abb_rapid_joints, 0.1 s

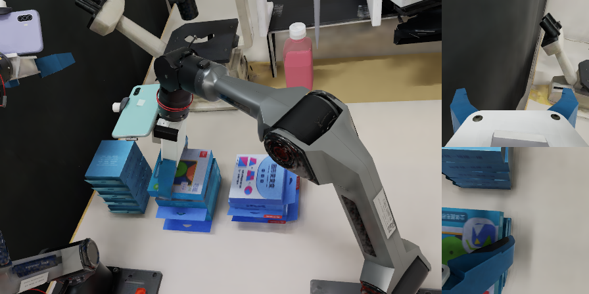R joints 54 114 -105 14 67 98, 229 136 106, 1 38 -92, 100 0 1, 116. L joints 20 60 -68 -1 42 136, 350 409 323, 84 25 -49, 31 -95 4, 128. Camera -256 -188 761, 62 26 -74, 16 -97 -21
T_ROB_R: MoveAbsJ [54.3,113.5,-105.0,13.7,67.4,98.3], vmax, fine, tool0;
T_ROB_R: g_MoveTo 115.7;
T_ROB_L: MoveAbsJ [20.3,59.9,-68.0,-0.7,41.7,136.2], vmax, fine, tool0;
T_ROB_L: g_MoveTo 127.6;

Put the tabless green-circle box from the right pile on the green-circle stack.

T_ROB_R: MoveAbsJ [53.5,112.4,-104.4,14.2,67.6,98.0], vmax, fine, tool0;
T_ROB_R: g_MoveTo 128.2;
T_ROB_L: g_MoveTo 127.9;
